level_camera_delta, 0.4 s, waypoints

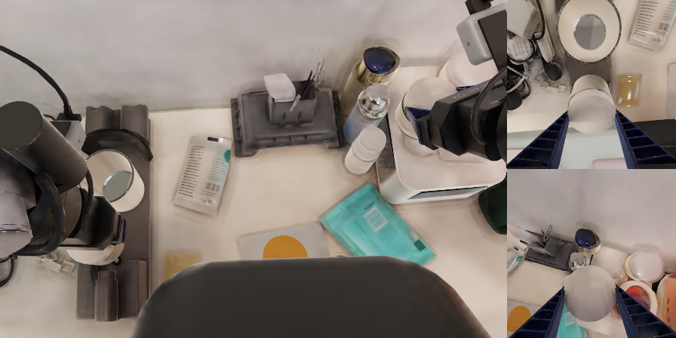R 215 518 232, -25 79 56, 92 1 40, 63. L -207 596 78, -1 100 0, 100 1 -2, 59. Camera 741, 0 96 27, 100 0 0

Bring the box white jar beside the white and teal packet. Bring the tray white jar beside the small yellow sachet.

R372544470498466490486 L500499500500500500486
